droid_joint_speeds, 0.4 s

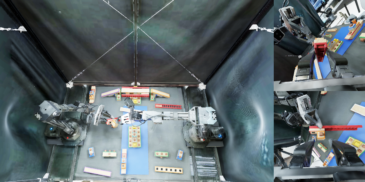R joints -5 11 1 -1 30 68, 36 99 225, 6 73 -69, 35 -66 -67, 46. L joints 52 -4 67 78 -81 16, 51 157 180, -40 -91 -5, -67 33 -66, 31. Camera -248 -11 1233, 45 0 -89, 1 -100 1

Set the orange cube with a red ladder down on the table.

[0.00, 0.24, -0.17, -0.01, -0.06, 0.02, 0.32, 0.00, 0.00, 0.00, 0.00, 0.00, 0.00, 1.00]
